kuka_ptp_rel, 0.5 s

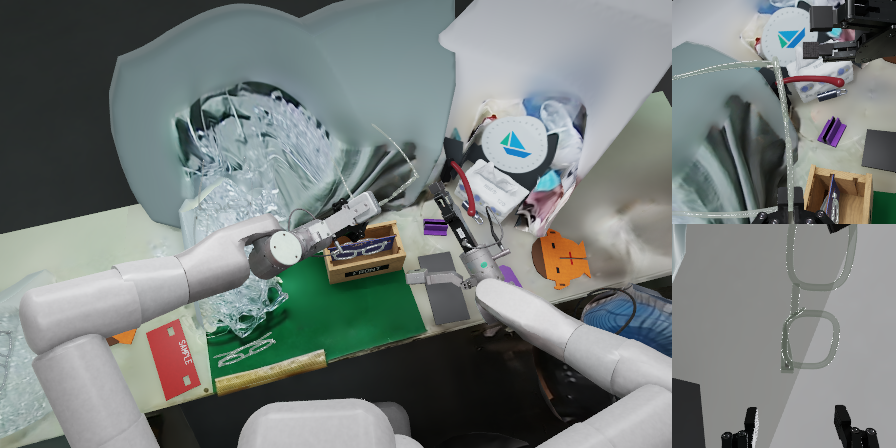R joints 78 68 -117 -101 -27 36 -47, 538 -242 310, 85 42 32, -48 37 79, 62. L joints -117 21 127 -98 -98 6 8, 519 -95 269, 54 -68 -50, -84 -44 -32, 4. Camera 73 -12 1133, 44 -2 -90, -6 -100 -1

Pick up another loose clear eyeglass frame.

R: PTP_REL {A1 -1.58, A2 -0.55, A3 -0.81, A4 -1.39, A5 -0.29, A6 -1.37, A7 -2.00}
R: GRIP(62.7)
L: GRIP(0.0)
